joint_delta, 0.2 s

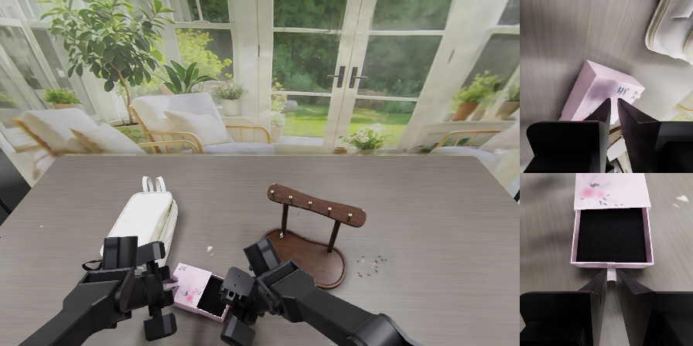R joints 33 110 63 -15 -22 -33, 329 65 19, 18 56 -81, 95 -31 -1, 9. L joints 7 90 47 -18 19 -101, 359 208 49, 51 -27 -82, 85 28 44, 8. Camera 67 -1 681, 73 2 -68, 3 -100 0

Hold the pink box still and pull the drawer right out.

R483470477479499469498
